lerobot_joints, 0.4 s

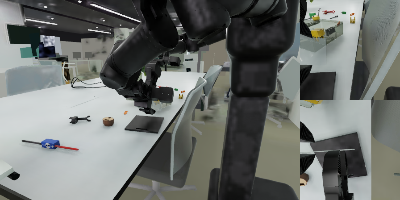R joints -76 -22 87 -92 19 -17 57, 394 129 109, 0 50 -87, 4 86 50, 19. L joints -73 68 -97 -90 -50 -53 16, 354 171 68, 2 -85 -52, -3 52 -85, 44. Camera 89 833 297, 38 -89 -28, -92 -39 -1
{"right_j1.pos": -75.6, "right_j2.pos": -21.8, "right_j3.pos": 87.3, "right_j4.pos": -92.2, "right_j5.pos": 18.8, "right_j6.pos": -17.5, "right_j7.pos": 56.6, "right_grip.pos": 20, "left_j1.pos": -73.0, "left_j2.pos": 67.9, "left_j3.pos": -96.7, "left_j4.pos": -90.2, "left_j5.pos": -50.0, "left_j6.pos": -53.3, "left_j7.pos": 15.8, "left_grip.pos": 47}

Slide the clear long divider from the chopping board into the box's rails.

{"right_j1.pos": -76.1, "right_j2.pos": -19.9, "right_j3.pos": 87.6, "right_j4.pos": -89.9, "right_j5.pos": 19.4, "right_j6.pos": -19.2, "right_j7.pos": 56.0, "right_grip.pos": 19, "left_j1.pos": -72.7, "left_j2.pos": 66.9, "left_j3.pos": -96.5, "left_j4.pos": -88.9, "left_j5.pos": -53.2, "left_j6.pos": -53.8, "left_j7.pos": 20.1, "left_grip.pos": 41}
